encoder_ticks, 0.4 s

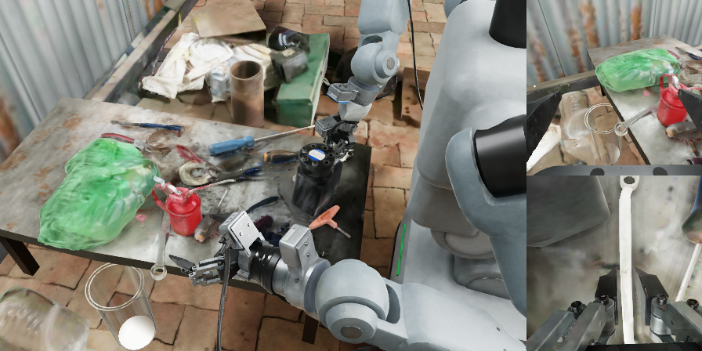R joints -126 -43 50 138 103 -12 29, 272 -133 14, 23 26 -94, 75 -66 0, 17. L joints 98 -62 -73 -135 -37 35 27, 421 331 246, 93 -26 -26, -27 -96 -4, 101. Camera 169 717 859, 21 -66 -72, -95 -31 0
620,1555,2622,3618,3220,1906,2381,17,3166,1340,1218,515,1622,2443,2352,101

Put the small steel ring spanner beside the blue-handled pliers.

620,1552,2623,3616,3219,1905,2379,0,3166,1340,1218,515,1622,2443,2352,101
